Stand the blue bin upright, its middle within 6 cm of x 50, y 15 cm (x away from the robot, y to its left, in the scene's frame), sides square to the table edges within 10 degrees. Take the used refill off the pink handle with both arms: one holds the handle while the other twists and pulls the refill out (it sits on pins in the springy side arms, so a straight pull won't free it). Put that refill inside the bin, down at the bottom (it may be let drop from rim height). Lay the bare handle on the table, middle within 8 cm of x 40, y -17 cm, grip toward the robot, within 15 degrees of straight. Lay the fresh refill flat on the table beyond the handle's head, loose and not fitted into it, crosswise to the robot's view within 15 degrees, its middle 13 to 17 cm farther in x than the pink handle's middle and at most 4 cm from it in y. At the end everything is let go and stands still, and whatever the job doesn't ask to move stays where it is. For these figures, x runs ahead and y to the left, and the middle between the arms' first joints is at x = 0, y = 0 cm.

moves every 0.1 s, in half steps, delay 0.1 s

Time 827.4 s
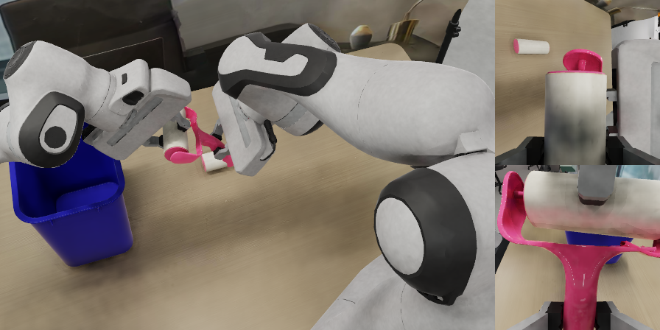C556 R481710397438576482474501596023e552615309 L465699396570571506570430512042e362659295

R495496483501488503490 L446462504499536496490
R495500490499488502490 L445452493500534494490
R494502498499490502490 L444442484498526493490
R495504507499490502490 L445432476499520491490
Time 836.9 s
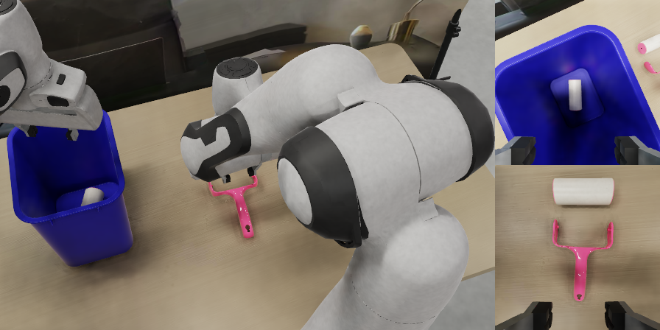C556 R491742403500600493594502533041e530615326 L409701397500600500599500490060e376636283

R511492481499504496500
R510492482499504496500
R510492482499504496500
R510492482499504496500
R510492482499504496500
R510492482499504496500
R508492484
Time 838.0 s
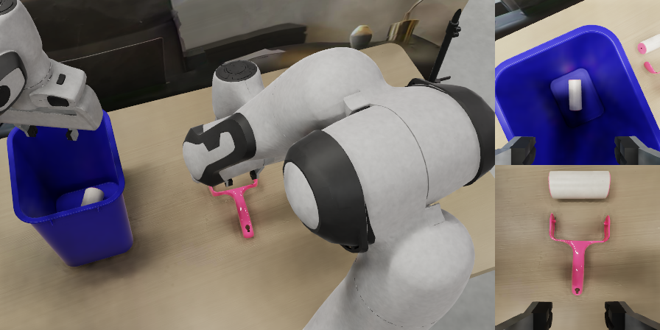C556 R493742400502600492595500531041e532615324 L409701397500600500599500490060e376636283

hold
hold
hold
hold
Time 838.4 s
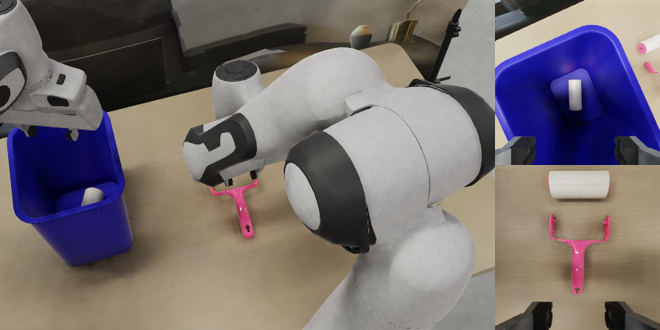C556 R493742400503600492595500531041e532615324 L409701397500600500599500490060e376636283

hold
hold
hold
hold
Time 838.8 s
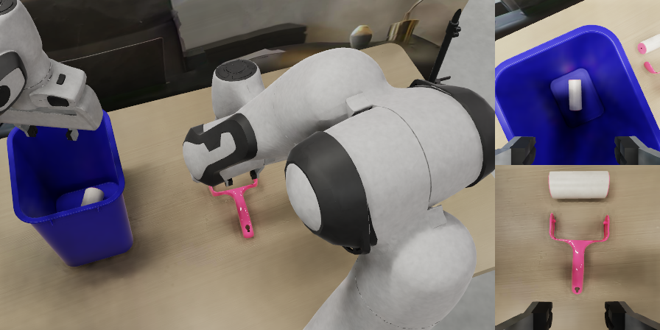C556 R493741400503600492595500531041e532615324 L409701397500600500599500490060e376636283

hold
hold
hold
hold
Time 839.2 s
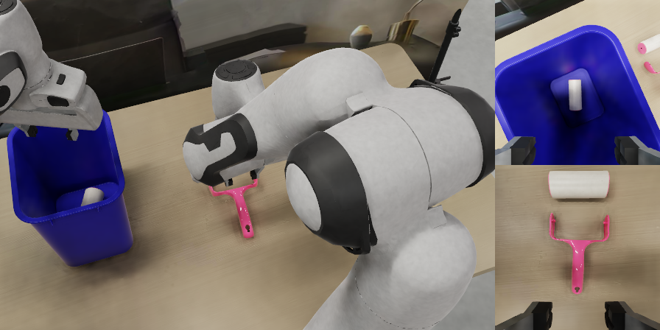C556 R493741400503600492595500531041e532615324 L409701397500600500599500490060e376636283

done
